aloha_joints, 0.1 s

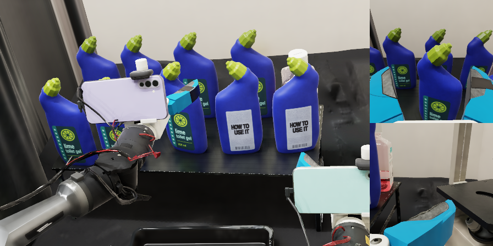R joints -1 91 -33 5 -54 134, 508 -304 236, 99 -13 0, -13 -99 -3, 141. L joints -30 110 -94 98 29 33, 629 39 344, 99 -8 -10, -8 -100 2, 121. Camera -268 -199 883, 80 19 -57, 12 -98 -16
[-0.524, 1.914, -1.641, 1.710, 0.500, 0.583, 0.86, -0.019, 1.595, -0.578, 0.086, -0.946, 2.347, 1.00]

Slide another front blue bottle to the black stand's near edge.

[-0.479, 2.019, -1.781, 1.714, 0.447, 0.611, 0.86, -0.019, 1.595, -0.578, 0.086, -0.946, 2.347, 1.00]
